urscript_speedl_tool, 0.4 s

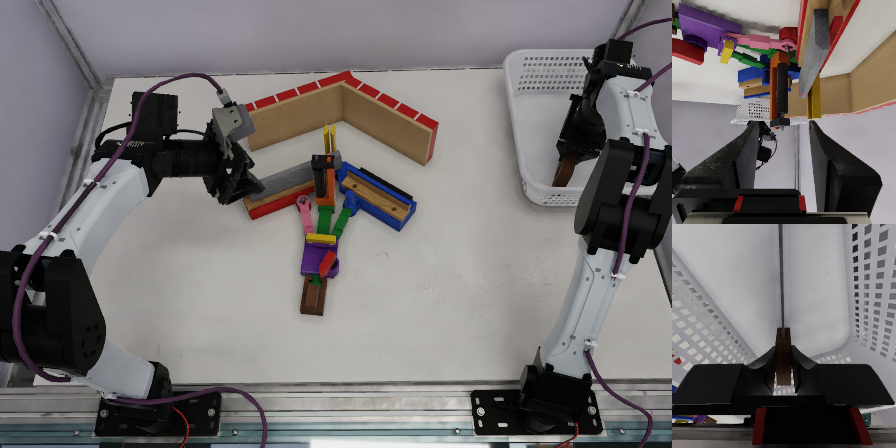R 424 870 643, 14 94 31, 92 0 -40, 22. L -163 757 533, 80 50 34, -39 0 92, 52. Camera 929, -3 87 50, 100 3 0

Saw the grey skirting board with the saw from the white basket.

speedl(in_tool([-0.001, -0.001, 0.000, 0.00, 0.00, 0.00]), a=5) # right
rq_move(255) # right
speedl(in_tool([0.000, 0.000, 0.000, 0.00, 0.00, 0.00]), a=5) # left
rq_move(106) # left
